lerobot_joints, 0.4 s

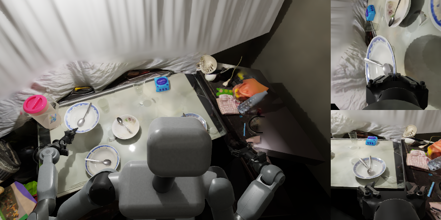R joints 84 -74 -85 117 3 -29 -79, 298 -455 227, 76 29 -58, 37 -93 2, 89. L joints 100 -37 -62 -91 44 -30 13, 435 550 169, 83 -19 -52, -49 18 -85, 6. Camera -142 9 1372, 51 -3 -86, -2 -100 3
{"right_j1.pos": 84.1, "right_j2.pos": -74.2, "right_j3.pos": -84.9, "right_j4.pos": 116.9, "right_j5.pos": 3.1, "right_j6.pos": -29.0, "right_j7.pos": -79.2, "right_grip.pos": 100, "left_j1.pos": 99.5, "left_j2.pos": -37.3, "left_j3.pos": -61.9, "left_j4.pos": -90.8, "left_j5.pos": 44.1, "left_j6.pos": -30.1, "left_j7.pos": 12.7, "left_grip.pos": 7}

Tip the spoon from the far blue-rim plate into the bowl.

{"right_j1.pos": 84.1, "right_j2.pos": -74.2, "right_j3.pos": -84.9, "right_j4.pos": 116.9, "right_j5.pos": 3.1, "right_j6.pos": -29.0, "right_j7.pos": -79.2, "right_grip.pos": 100, "left_j1.pos": 101.8, "left_j2.pos": -17.7, "left_j3.pos": -54.2, "left_j4.pos": -89.8, "left_j5.pos": 35.4, "left_j6.pos": -36.0, "left_j7.pos": 7.2, "left_grip.pos": 0}
